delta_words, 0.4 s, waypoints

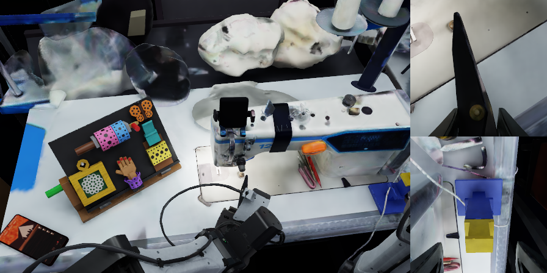R 496 654 381, 1 100 1, 11 1 -99, 60. L 89 768 313, 18 68 71, 91 16 -39, 31. Camera 820, 0 81 58, 100 0 0

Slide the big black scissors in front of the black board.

R tipaway 0 open 1 L left 49 up 10 near 9 tipaway 1 cw 14 tipleft 6 close 18
